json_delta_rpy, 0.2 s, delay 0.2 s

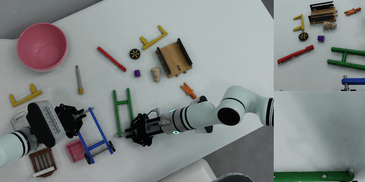R 268 5 23, 24 66 -71, -94 33 0, 11. L 369 101 82, 15 -64 -75, -98 1 -21, 8. Camera 171 35 949, 21 -11 -97, -47 -88 0

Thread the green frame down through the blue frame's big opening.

{"right": {"position": {"x": 1.8, "y": 3.6, "z": -3.2}, "grip": 0.17}, "left": {"grip": 0.00}}
